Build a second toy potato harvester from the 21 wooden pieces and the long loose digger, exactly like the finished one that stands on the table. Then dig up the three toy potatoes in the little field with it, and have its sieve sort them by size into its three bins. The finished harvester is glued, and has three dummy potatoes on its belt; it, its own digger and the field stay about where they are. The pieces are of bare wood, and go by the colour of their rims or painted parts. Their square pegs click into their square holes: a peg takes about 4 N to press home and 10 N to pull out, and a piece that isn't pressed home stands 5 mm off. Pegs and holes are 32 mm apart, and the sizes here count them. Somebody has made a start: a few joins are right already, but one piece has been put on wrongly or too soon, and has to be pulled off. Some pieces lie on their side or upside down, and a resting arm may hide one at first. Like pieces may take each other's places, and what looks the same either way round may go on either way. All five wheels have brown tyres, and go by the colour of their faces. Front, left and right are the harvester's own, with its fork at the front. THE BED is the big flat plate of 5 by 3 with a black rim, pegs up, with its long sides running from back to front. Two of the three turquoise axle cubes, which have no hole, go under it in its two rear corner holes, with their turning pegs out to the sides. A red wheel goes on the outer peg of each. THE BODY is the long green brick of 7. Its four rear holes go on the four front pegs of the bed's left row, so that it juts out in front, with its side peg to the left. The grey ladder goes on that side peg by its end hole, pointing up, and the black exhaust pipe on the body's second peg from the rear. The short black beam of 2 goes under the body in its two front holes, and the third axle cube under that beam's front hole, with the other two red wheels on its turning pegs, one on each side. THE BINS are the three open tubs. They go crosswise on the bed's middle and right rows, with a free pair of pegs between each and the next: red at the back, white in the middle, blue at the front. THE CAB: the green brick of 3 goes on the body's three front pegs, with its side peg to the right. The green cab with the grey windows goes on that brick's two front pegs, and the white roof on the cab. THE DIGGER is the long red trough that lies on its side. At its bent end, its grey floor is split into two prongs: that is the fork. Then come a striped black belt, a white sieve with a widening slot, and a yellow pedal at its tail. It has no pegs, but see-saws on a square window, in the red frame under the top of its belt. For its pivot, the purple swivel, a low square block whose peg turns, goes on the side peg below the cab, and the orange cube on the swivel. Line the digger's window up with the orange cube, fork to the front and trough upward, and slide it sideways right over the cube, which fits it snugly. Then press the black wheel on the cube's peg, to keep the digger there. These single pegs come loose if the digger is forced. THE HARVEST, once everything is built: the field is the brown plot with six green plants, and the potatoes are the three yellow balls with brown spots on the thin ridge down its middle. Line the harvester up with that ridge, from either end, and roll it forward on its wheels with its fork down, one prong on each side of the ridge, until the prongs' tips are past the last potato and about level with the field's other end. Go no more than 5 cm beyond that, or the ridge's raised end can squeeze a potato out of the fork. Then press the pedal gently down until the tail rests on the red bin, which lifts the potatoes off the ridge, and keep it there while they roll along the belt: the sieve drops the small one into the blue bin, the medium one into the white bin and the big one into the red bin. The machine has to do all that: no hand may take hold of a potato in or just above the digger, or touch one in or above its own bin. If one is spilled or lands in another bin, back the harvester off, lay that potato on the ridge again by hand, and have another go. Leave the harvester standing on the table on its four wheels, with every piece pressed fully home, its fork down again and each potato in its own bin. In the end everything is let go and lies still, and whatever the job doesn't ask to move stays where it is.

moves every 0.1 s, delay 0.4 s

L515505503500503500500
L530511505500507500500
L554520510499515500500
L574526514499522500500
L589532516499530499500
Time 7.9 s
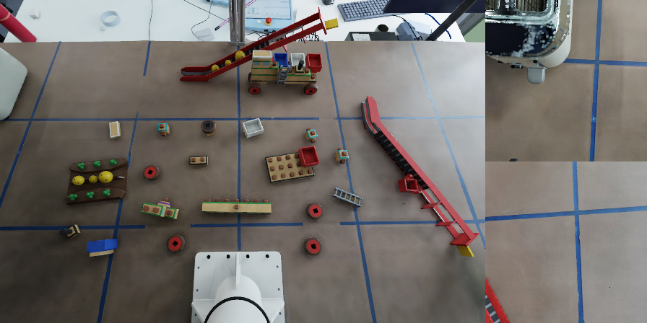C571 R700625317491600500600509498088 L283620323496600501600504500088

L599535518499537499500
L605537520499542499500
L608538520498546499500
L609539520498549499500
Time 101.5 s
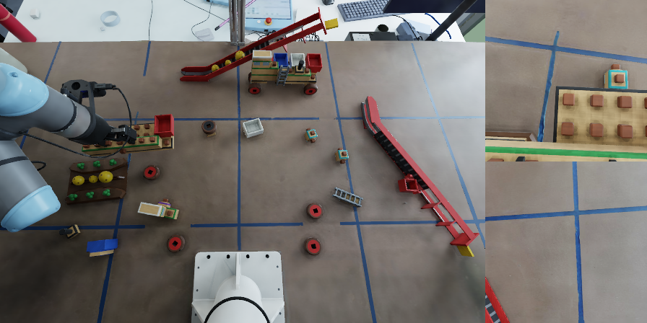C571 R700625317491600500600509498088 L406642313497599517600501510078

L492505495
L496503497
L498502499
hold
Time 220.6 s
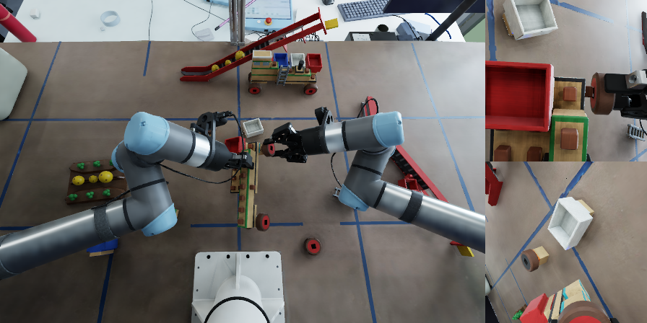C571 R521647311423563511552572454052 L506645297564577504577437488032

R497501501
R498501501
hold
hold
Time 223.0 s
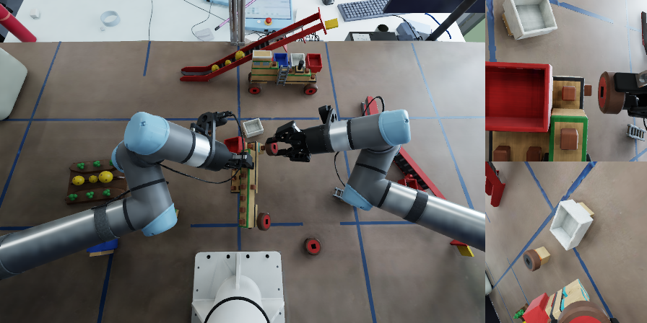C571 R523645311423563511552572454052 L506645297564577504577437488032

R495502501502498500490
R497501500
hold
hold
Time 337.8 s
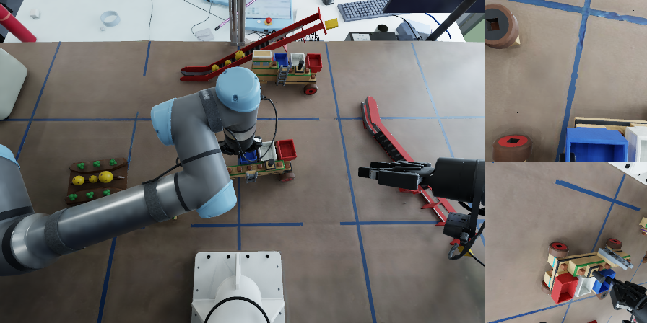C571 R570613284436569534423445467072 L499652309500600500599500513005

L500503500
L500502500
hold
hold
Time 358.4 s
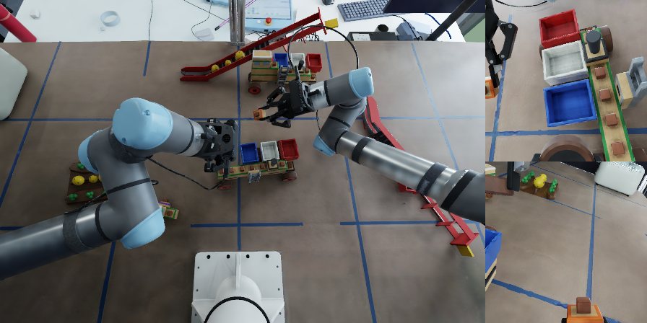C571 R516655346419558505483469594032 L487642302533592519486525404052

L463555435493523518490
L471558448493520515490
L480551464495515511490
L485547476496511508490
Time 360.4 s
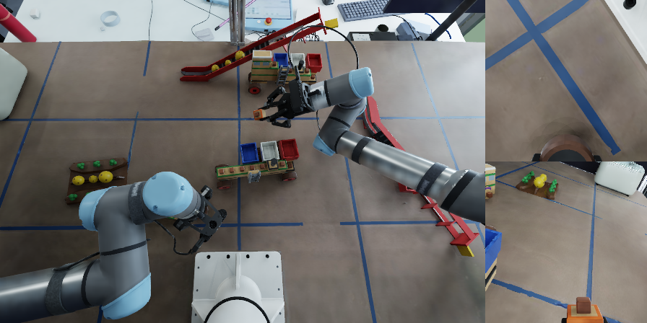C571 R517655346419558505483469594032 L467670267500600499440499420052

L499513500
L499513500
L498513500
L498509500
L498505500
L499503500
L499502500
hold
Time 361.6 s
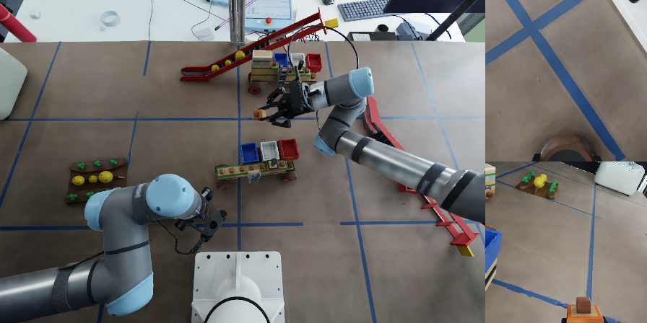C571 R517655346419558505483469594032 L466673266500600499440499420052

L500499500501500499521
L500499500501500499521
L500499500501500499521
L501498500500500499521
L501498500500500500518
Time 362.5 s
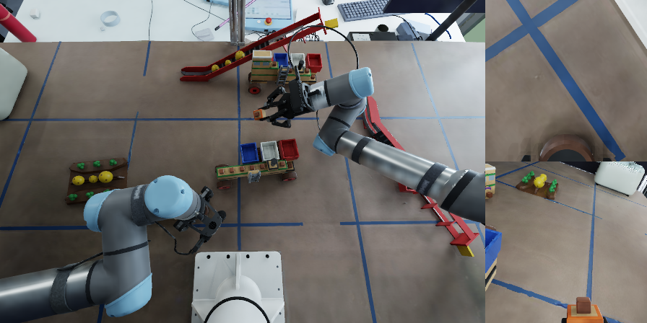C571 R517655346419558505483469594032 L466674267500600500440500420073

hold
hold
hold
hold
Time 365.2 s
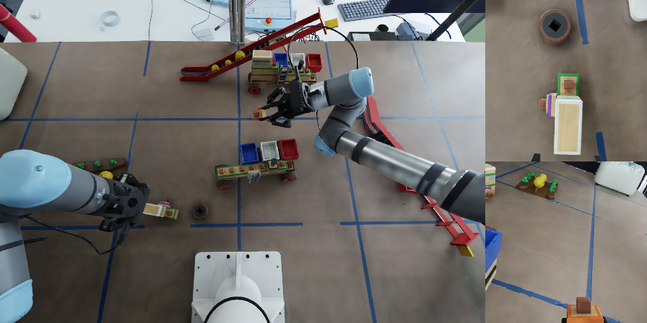C571 R517655346419558505483469594032 L425648268500600499482499402053

L499502499
hold
hold
hold
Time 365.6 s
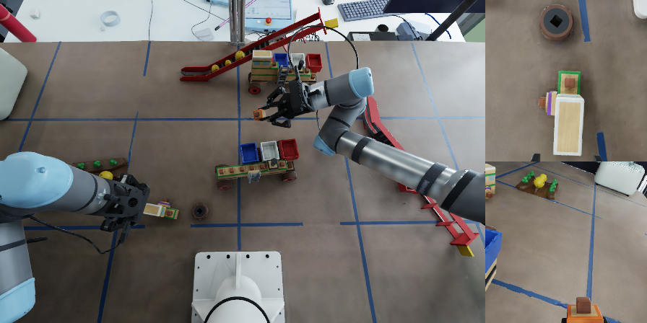C571 R517655346419558505483469594032 L425649268500600499482499402053

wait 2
L503509500
L507519499
L509528499
L511534498
L509537499
L507538499
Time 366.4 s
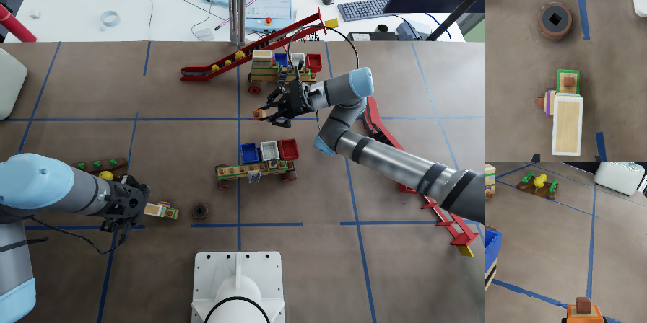C571 R517655346419558505483469594032 L425651268500600499482499402053

L504532499
L503525500
L502516500
L501509500
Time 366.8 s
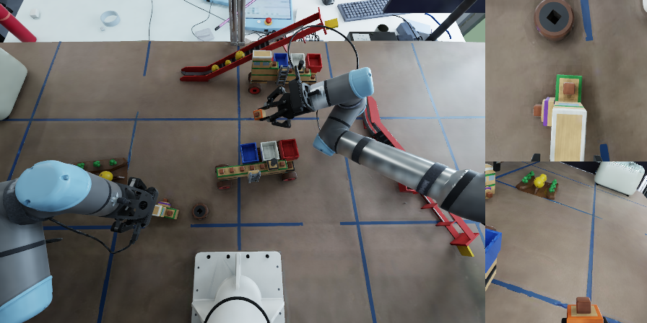C571 R517655346419558505483469594032 L427659268500600499482499402053

L501504500501500500460
L501502500501500500460
L501501500500500500460
hold
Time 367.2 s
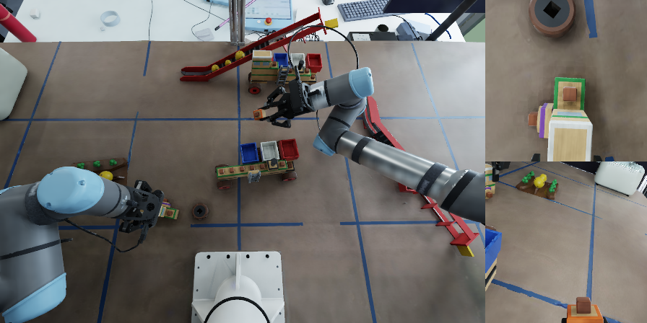C571 R517655346419558505483469594032 L427665268500600499482499402053

L501500500500500500460
L501500500500500500468
L500499500500500500468
L500499500500500500468
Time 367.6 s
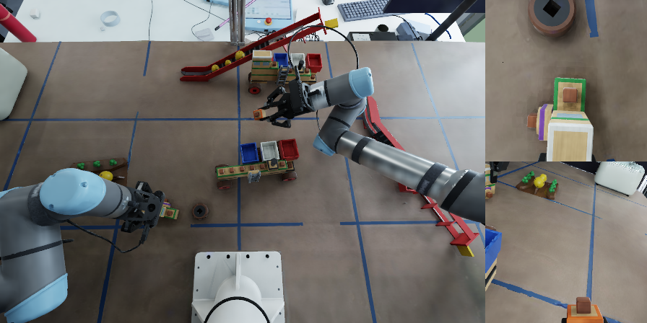C571 R516655346419558505483469594032 L427665268499600500482499402032

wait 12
R496492501492505498490 L501485501500500499490
R493483501485510497490 L502471502501499497490
R487476502473518495490 L514453514502497491490
R484472504465525493490 L525440525503495486490
R480473506459531492490 L542440542504493479490
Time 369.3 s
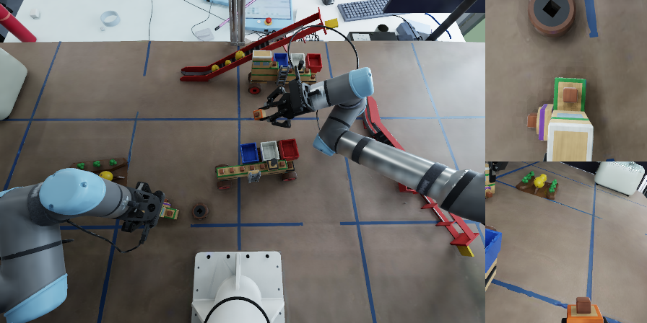C571 R516655346419558505483469594032 L428665267500600499482499402032

R476476506456535491490 L555444555504492473490
R473482507454537490490 L566455565505491468490
R471487507454539490490 L573465572505490465490
R468492508455540490490 L575477576504489462490
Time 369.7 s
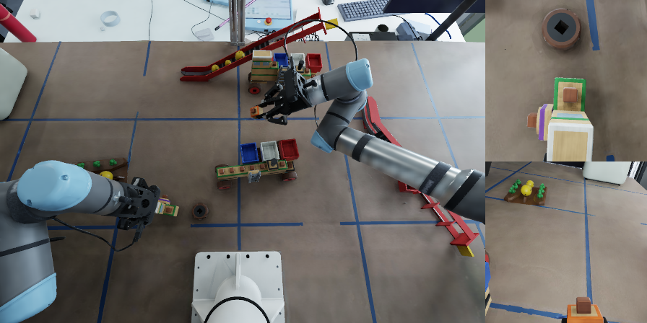C571 R512649346422562503497492600032 L431654271507600501485502401032

R468497508456542489490 L577484579503489461490
R468502508457543489490 L578493580502489460490
R467507506458543488490 L578500580502490460490
R469512501462541489490 L574510576501491463490
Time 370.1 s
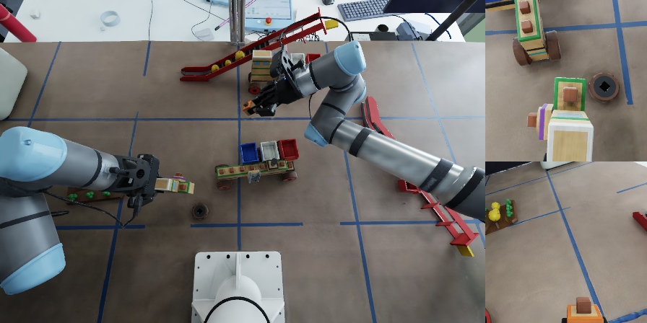C571 R505645347428569501528528592032 L448643287534594507494509401032

R472516498465539489490 L570517572500492466490
R480517491471534490490 L559524562500494472490
R487515486476529492490 L551529553500495477490
R494511484482522494490 L538528540500497483490
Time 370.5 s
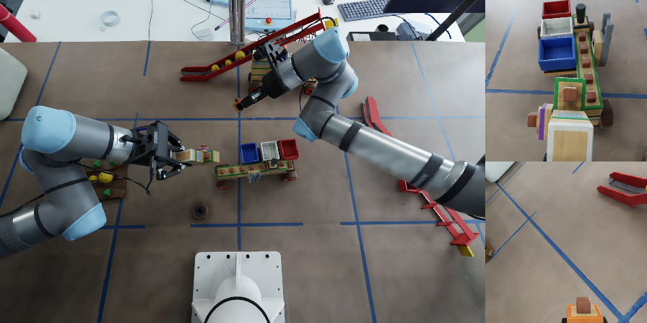C571 R498646349435576499560552561032 L467642306562578513507512401032

R497507485487516495490 L528526530500498488490
R500505489492510497490 L519522521500498492490
R502504493495506498490 L514519515499499494490
R502503496497503499490 L509514510499499496490
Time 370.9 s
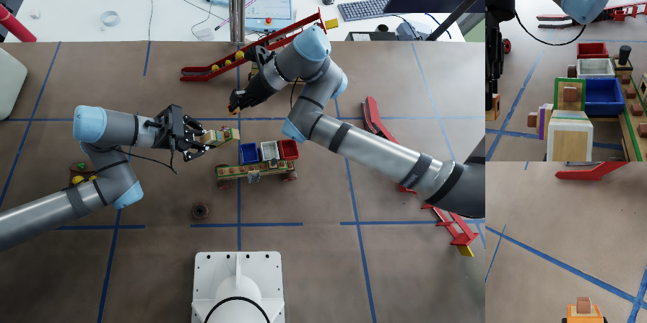C571 R493649346441580497577557529032 L481648320577561517514509401032

R502502498 L506510505
R502502499 L504507503
R502502499 L502505501
R502502499 L501503500
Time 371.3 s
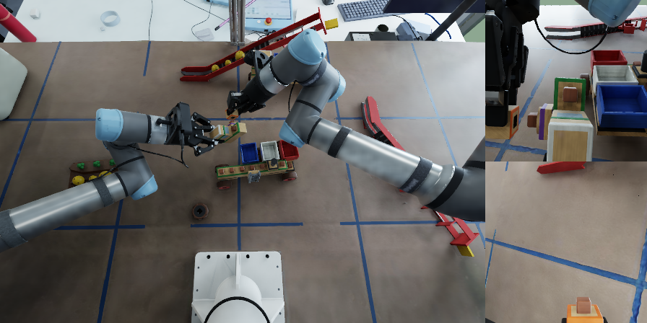C571 R492650344442582497580557519032 L485653326581556518516508402032

R502501500 L501503500
L501502500
hold
hold
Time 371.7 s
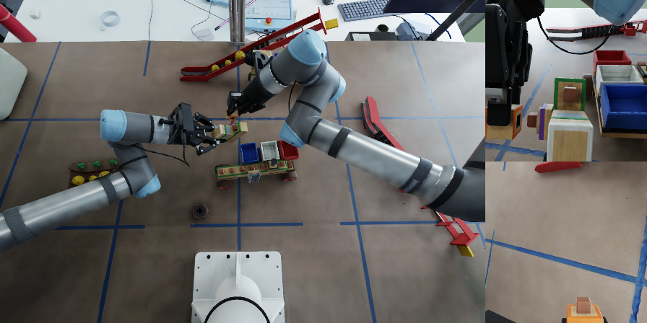C571 R493650344442582496580557518032 L486654326582555518516508402032

hold
hold
hold
R500499496
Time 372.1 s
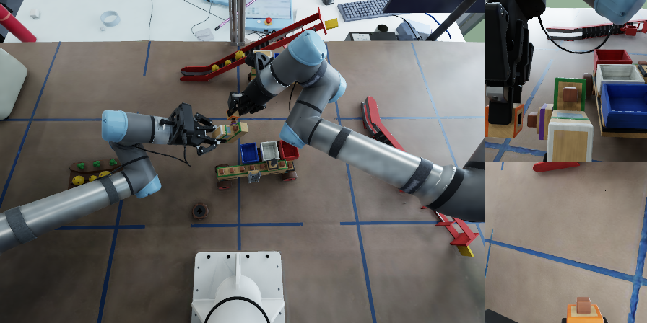C571 R493651343443582496580557518032 L486654326582555518516507402032

R499499492499499501490
R500499492
R499500493
R499500494
R499500496
R499501498
R499501498
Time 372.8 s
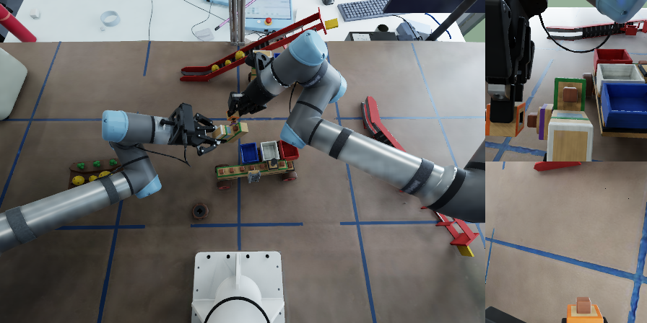C571 R493650342442581496580558518032 L486655326582555518516507402032

hold
hold
hold
hold
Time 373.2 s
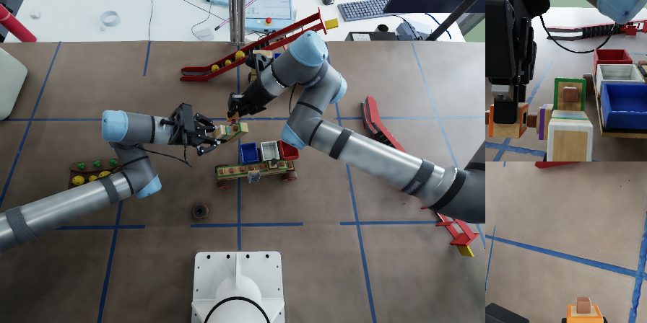C571 R493650342442581495579558518032 L486654326582555518516507402032

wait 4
R501499500
hold
hold
R501499499
hold
R501500498
R501500497
R501500497
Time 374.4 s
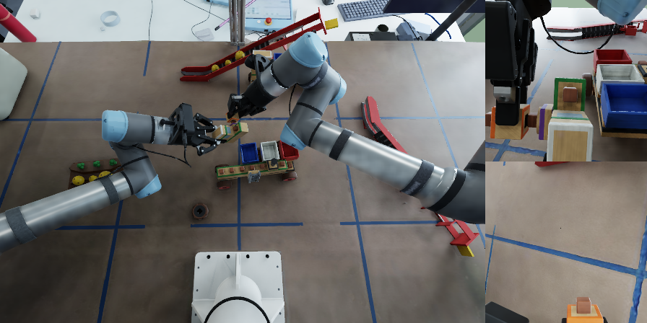C571 R493650341442581495579558518032 L486654326582555518516507402032

R500500497
R500501496
R500501497
R500501497
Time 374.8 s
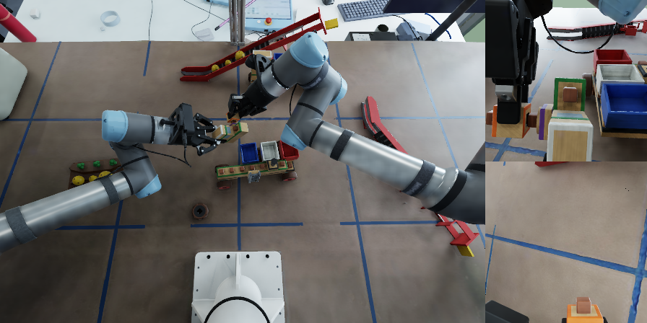C571 R493650341442581495579558518032 L486654326582555518516507402032

R499501497
R499501498
R499501498
R499501498
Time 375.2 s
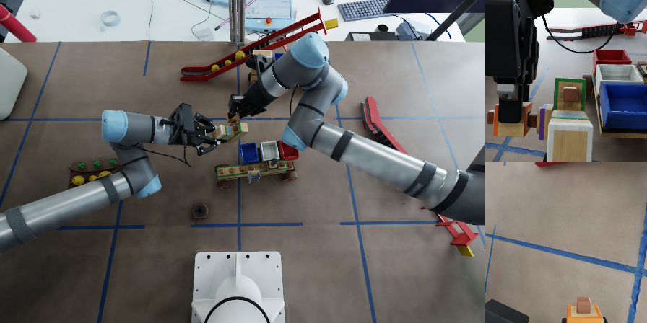C571 R493650341442581496579558518032 L486654326582555517516507402032

R499501498
R499501498
R497500509
R495499521
R496499516
R498497511
R499497505
R499497501
R499498501
R500498501
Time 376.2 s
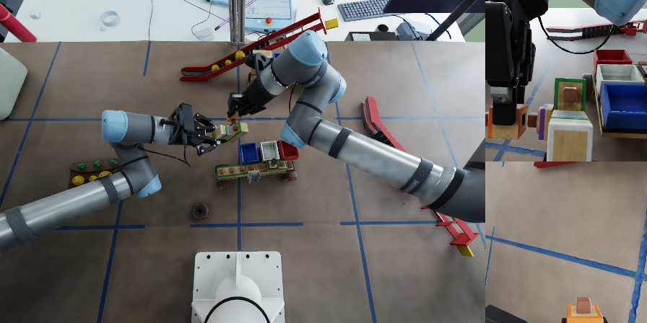C571 R493650343442581495580558518032 L486654326582555518516507402032

hold
hold
hold
hold
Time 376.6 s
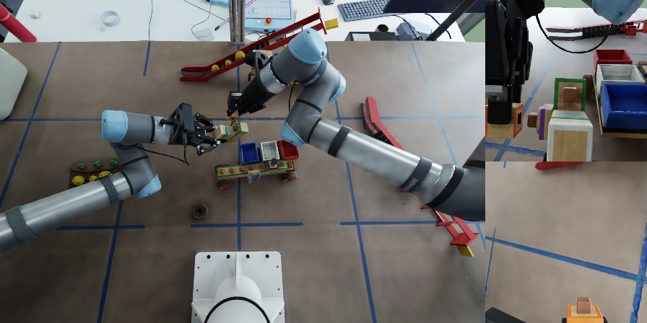C571 R493650343442581495579558518032 L486654326582555518516507402032

hold
R501500498
R501501493500500501490
R501501493
R500501493
R499502494
R498502495
R498501496
R498501497
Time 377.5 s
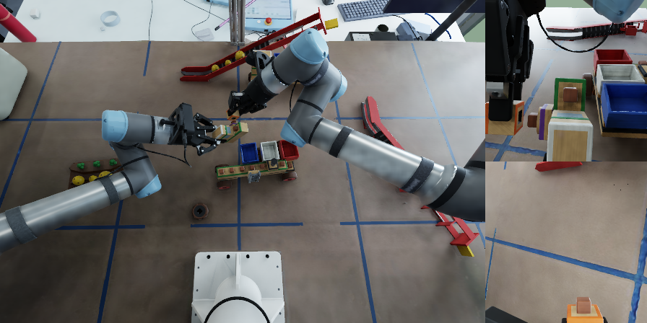C571 R493650343441581495579558518032 L486654326582555518516507402032

R499501497
R499501498
hold
hold
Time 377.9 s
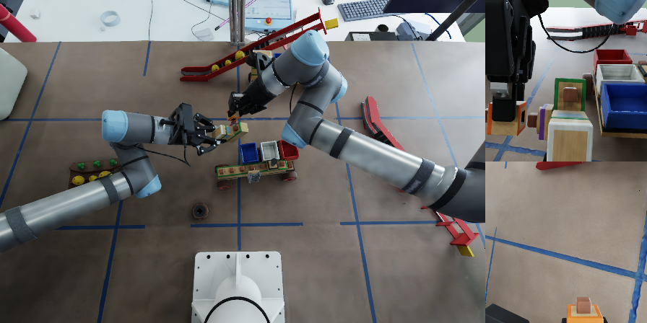C571 R493650342441581495579559518032 L486654326582555518516507402032

hold
hold
hold
hold
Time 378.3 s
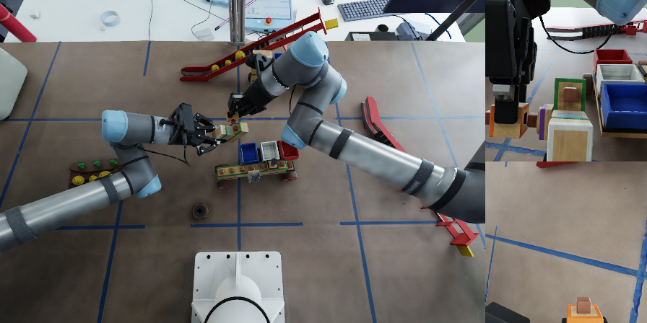C571 R493650341441581495579559518032 L486654326582555518516507402032

R501500500
R501500499
hold
R501500498
R500499497
R500500497
R500500496
R500500496
R500500496
R500500497
R500500498
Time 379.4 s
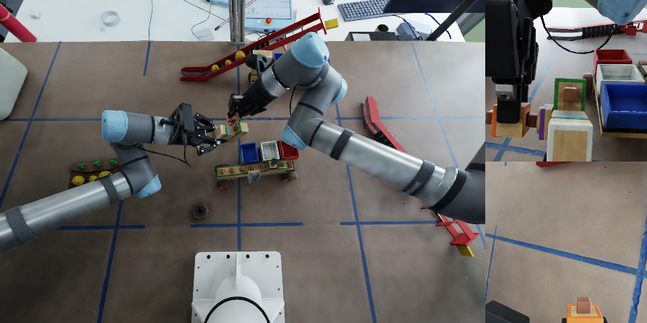C571 R493650341441581495579559518032 L486654326582555518516507402032

hold
hold
hold
R500500499
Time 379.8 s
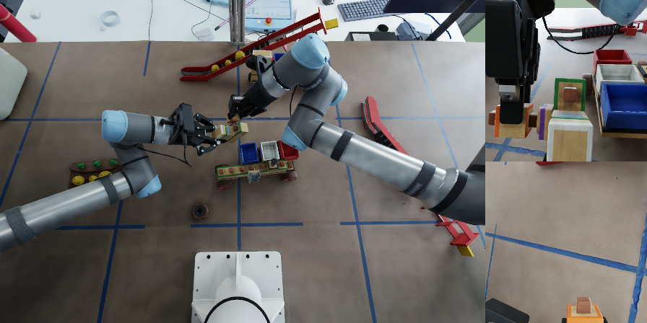C571 R493650340441581495579559518032 L486654326582555518516507402032

R500500498
R500500498
R501500497
R501500497
R501500497
R501500497
R500500496
R500500497
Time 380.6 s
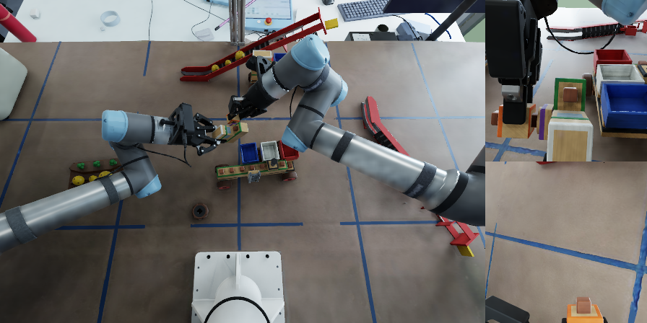C571 R493650339441581495579559518032 L486654326582555518516507402032

R500500496
R500500496
R500500497
R500500498
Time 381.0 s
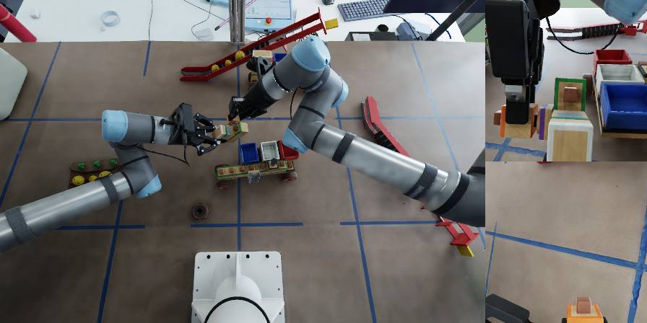C571 R494650339441581495579559518032 L486654326582555518516507402032

hold
hold
hold
R500500499
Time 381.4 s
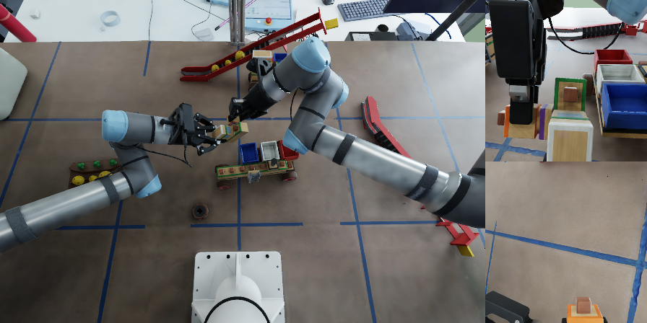C571 R494650338441581495579559518032 L486654326582555518516507402032

R500500498
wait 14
R500501498
R500501498
R500501498
R500501498
R500501498
hold
hold
hold
hold
hold
hold
hold
R500501499500500500515
R500501499500500500515
R500501499500500500515
R500501499499500500514
R500500499499500500515
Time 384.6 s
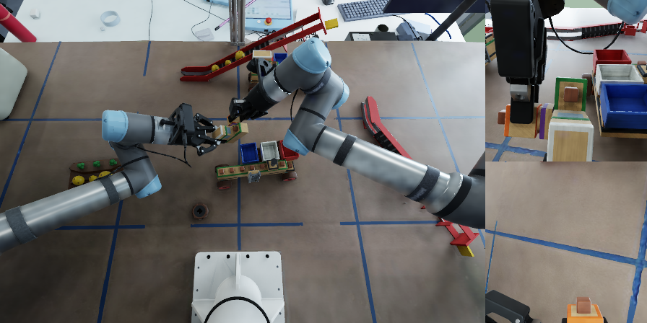C571 R494650338441581495579559518032 L486654326582555517516507402032

R500500500
hold
hold
hold
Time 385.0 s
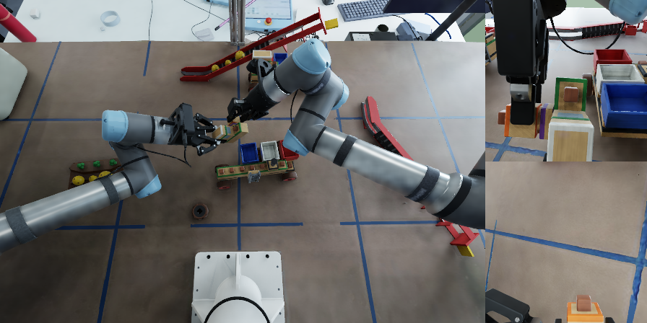C571 R494650337441581495579559518047 L486654326582555518516507402032

R499499501
R499498501
R499498501
R500499501
R505492501
R511485501
R516479501
R521476501
R517481501
R513487500
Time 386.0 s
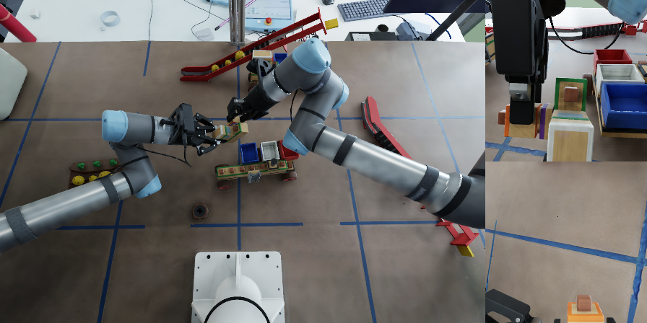C571 R494649337441580495579559517046 L486654326582555518516507402032

R508493500
R505497499
R503500499
R503501499
